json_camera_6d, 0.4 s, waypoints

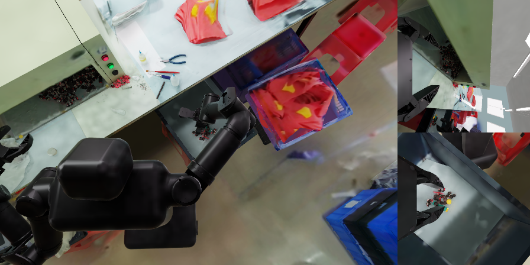R -1 -33 1348, -14 25 96, 23 -93 28, 54. L -720 -18 950, 32 -81 50, 94 33 -6, 94. Camera 1117, 0 -24 -97
{"right": {"position": [-0.001, -0.033, 1.348], "rotation": [-0.962, -0.262, -0.078, 0.231, -0.933, 0.276], "gripper": 0.054}, "left": {"position": [-0.720, -0.018, 0.950], "rotation": [0.113, -0.488, -0.865, 0.942, 0.331, -0.064], "gripper": 0.094}}

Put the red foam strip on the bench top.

{"right": {"position": [0.063, 0.028, 1.402], "rotation": [-0.924, -0.372, 0.087, 0.382, -0.897, 0.222], "gripper": 0.055}, "left": {"position": [-0.720, -0.018, 0.950], "rotation": [0.113, -0.488, -0.865, 0.942, 0.331, -0.064], "gripper": 0.094}}
